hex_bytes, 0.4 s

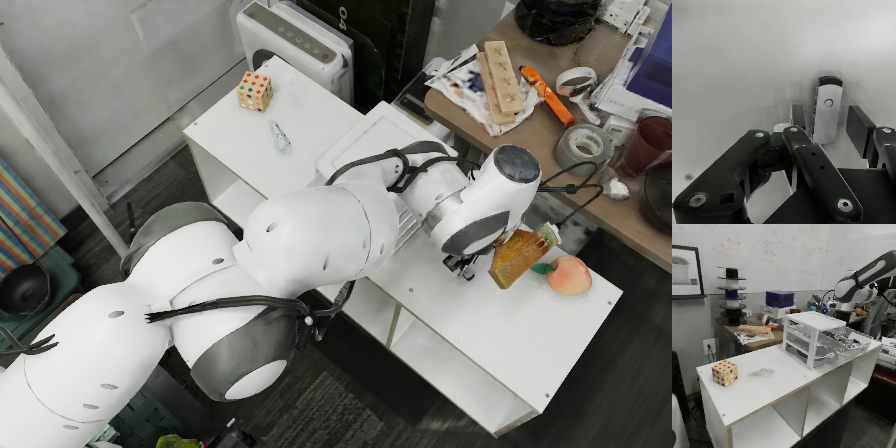R 246 1010 446, -1 100 0, -77 -1 -64, 38. Camera 1333, 0 89 46, 100 0 0

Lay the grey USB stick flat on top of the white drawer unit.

7FF80987F8008008008F9
